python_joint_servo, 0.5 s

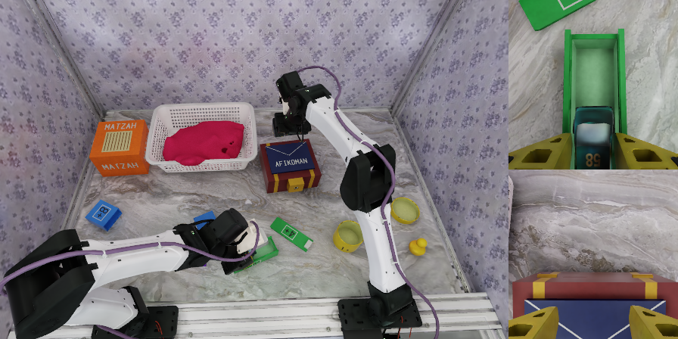R joints 22 136 132 -63 6 14, 519 -110 138, 41 5 -91, 12 -99 0, 45. L joints -59 79 35 -14 6 10, 155 32 57, 20 -49 -85, -93 -37 0, 25. Camera -122 35 848, 57 -4 -82, -4 -100 2
right.servo_j([0.392, 2.371, 2.312, -1.097, 0.106, 0.238])
right.gripper.move(0.045)
left.servo_j([-1.031, 1.379, 0.603, -0.237, 0.107, 0.166])
left.gripper.move(0.025)

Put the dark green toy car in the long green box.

right.servo_j([0.395, 2.369, 2.308, -1.095, 0.105, 0.241])
left.servo_j([-1.029, 1.391, 0.588, -0.226, 0.110, 0.167])
left.gripper.move(0.014)
